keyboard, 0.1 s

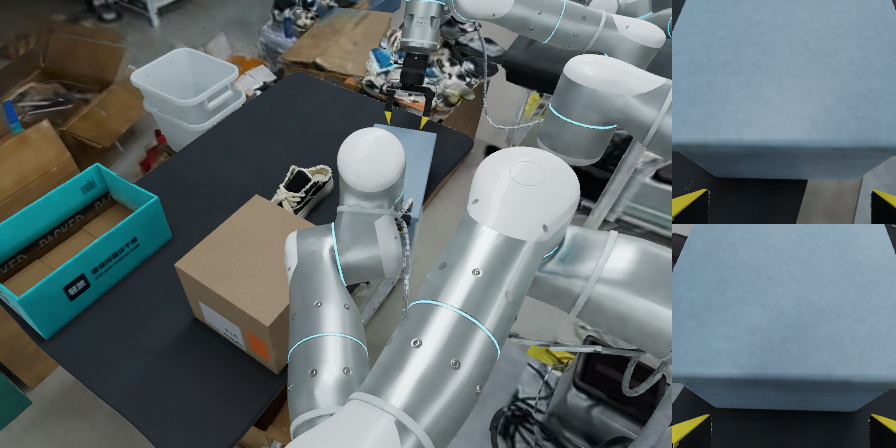R 198 793 1114, -12 86 -49, -97 0 23, 85. L 100 796 726, 12 87 48, 97 0 -24, 85. Camera 917, 0 74 68, 100 0 0

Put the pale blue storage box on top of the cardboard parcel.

R> a1 f3 s4 L> d1 f3 w4
